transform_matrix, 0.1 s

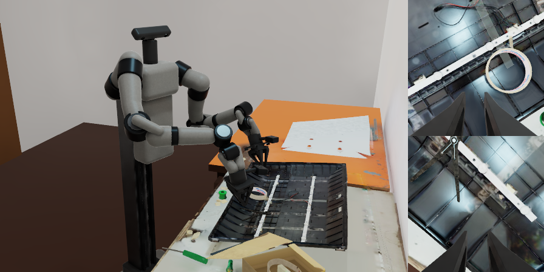R 545 -52 131, 9 21 -97, 92 -38 0, 21. L 412 269 123, 49 -15 -86, -10 -99 12, 19. Base. Camera 1286 -1093 839, -62 70 -34, 75 66 0
right matrix: 0.372 0.924 0.089 0.545 0.900 -0.382 0.209 -0.052 0.227 0.002 -0.974 0.131; gripper: 0.021
left matrix: 0.864 -0.103 0.493 0.412 -0.030 -0.988 -0.153 0.269 0.503 0.118 -0.856 0.123; gripper: 0.019
base: 0.000 0.000 0.000

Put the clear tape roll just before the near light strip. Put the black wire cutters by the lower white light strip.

right matrix: 0.372 0.924 0.089 0.545 0.900 -0.382 0.208 -0.052 0.227 0.003 -0.974 0.131
left matrix: 0.865 -0.104 0.491 0.411 -0.031 -0.988 -0.154 0.268 0.501 0.118 -0.857 0.124; gripper: 0.021
